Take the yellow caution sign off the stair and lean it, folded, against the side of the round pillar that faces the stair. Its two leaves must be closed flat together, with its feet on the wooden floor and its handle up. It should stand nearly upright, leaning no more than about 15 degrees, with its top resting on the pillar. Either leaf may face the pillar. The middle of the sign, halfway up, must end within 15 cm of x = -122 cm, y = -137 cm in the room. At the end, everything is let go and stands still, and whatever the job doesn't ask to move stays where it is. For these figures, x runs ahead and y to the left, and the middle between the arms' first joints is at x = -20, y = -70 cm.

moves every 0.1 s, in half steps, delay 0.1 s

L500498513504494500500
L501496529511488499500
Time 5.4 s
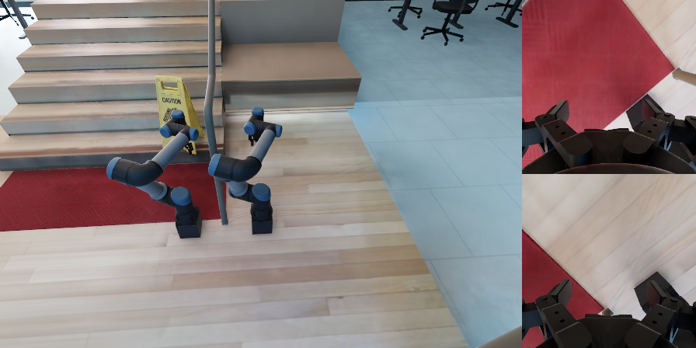C546 R493816620498600498579500438085 L370815611500600496578498437085

L499490556520476499500
L499484579529464499500
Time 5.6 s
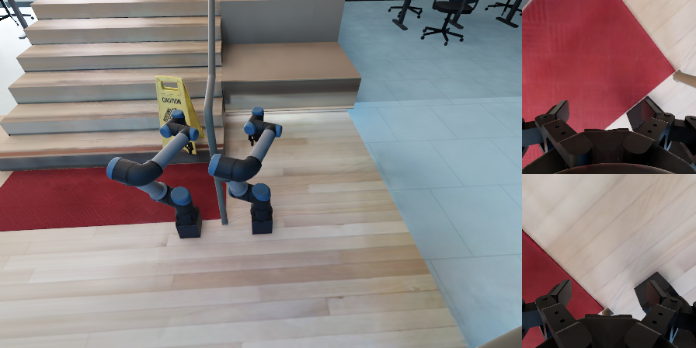C546 R493816620498600498579500438085 L371815613500600499579499439085

L498474608538450496500
L497464631547438495500
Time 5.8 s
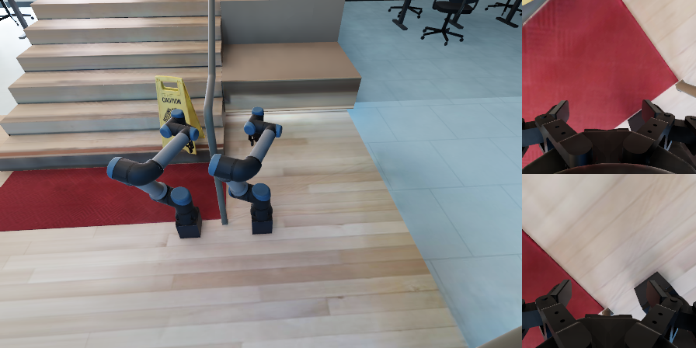C546 R493816620498600498579500438085 L371814618500600505584503446085

L492452649555428488500
L490440662559422484500
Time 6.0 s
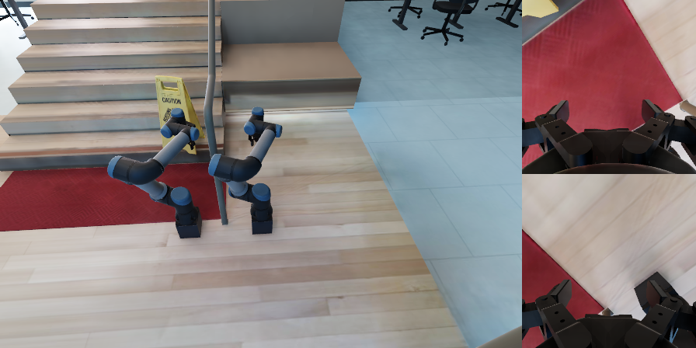C546 R493816620498600498579500438085 L370812626500599515590506458085

L484430665563418478500
L481420664563416473500
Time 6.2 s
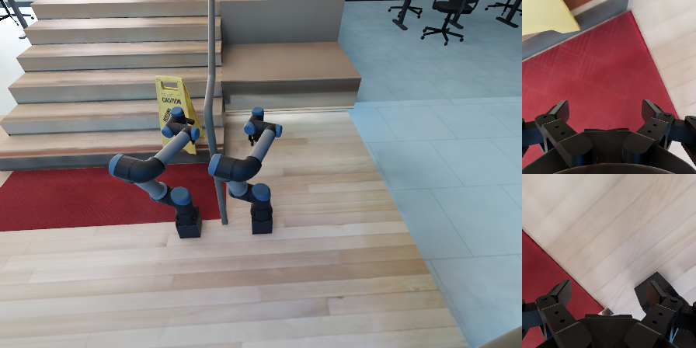C546 R493816620498600498579500438085 L370808636500596528596508474085

L477412659563416466500
L474404654564418463500
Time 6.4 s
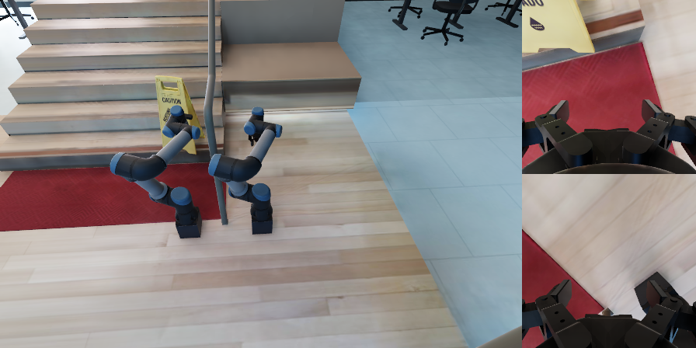C546 R493816620498600498579500438085 L369804644500593537599505488085

L468398646563420457500
L464392639563422455500
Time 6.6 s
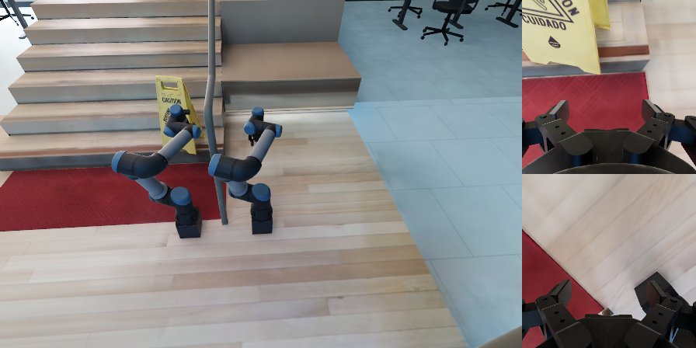C546 R493816620498600498579500438085 L368799653499587549600498505085

L459388632563424451500
L455384625563426448500
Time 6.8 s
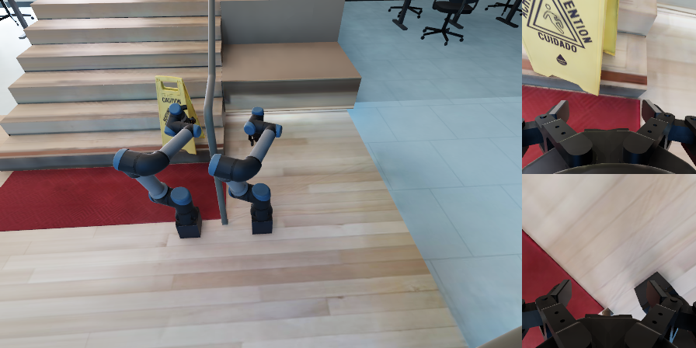C546 R493816620498600498579500438085 L365791664497578563596485524085

L451382616563430444500
L447380609564432441500
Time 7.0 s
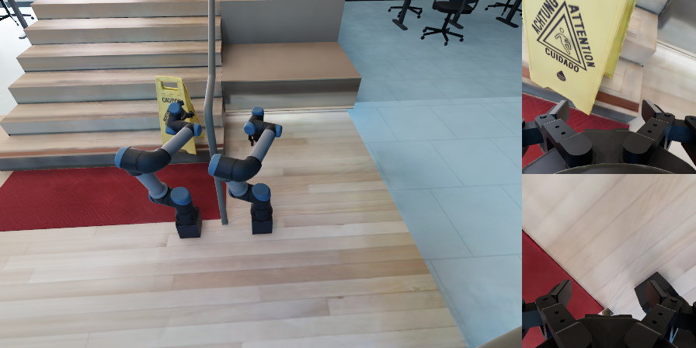C546 R493816620498600498579500438085 L363783671495569572589470535085

L442378603564436436500
L438376596565440434500
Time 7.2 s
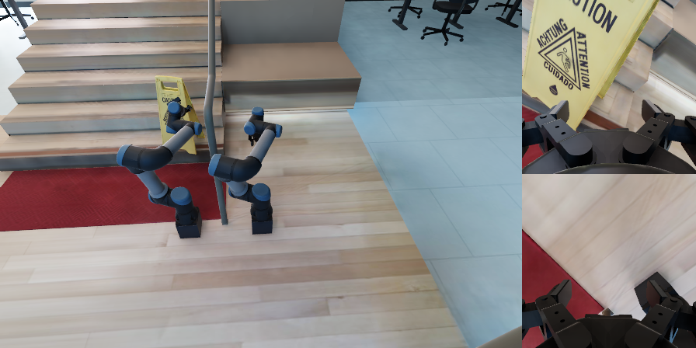C546 R493816620498600498579500438085 L360778676493562578582459540085

L433374590567444433500
L430374584568448430500
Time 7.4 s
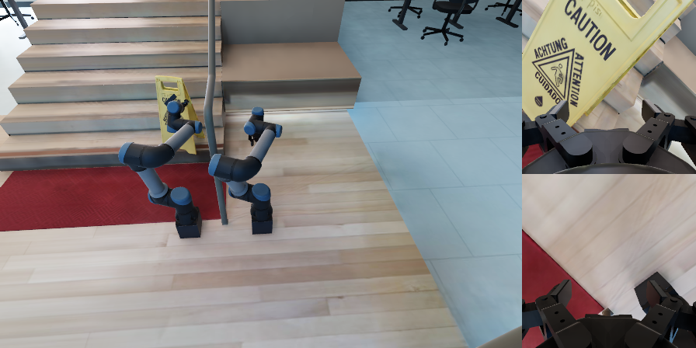C546 R493816620498600498579500438085 L356768684489550586566439543085

L425376578570452429500
L422376573571454427500
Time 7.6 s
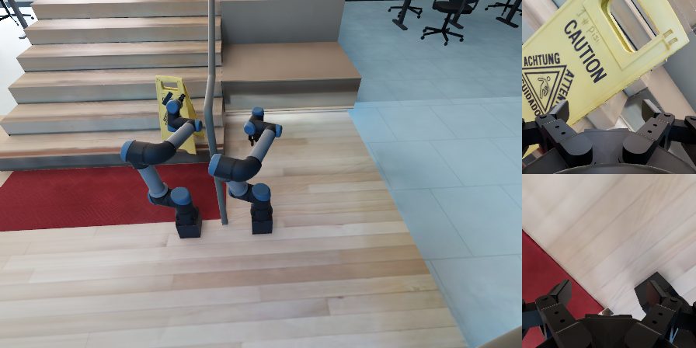C546 R493816620498600498579500438085 L352761689486539591552424540085

L419384565570460429500
L418390559569466432500
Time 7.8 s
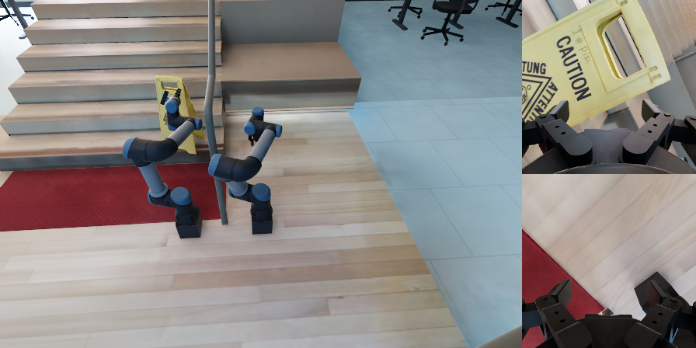C546 R493816620498600498579500438085 L347753693482527595536412532085

L425404551562472440500
L430418544556478447500
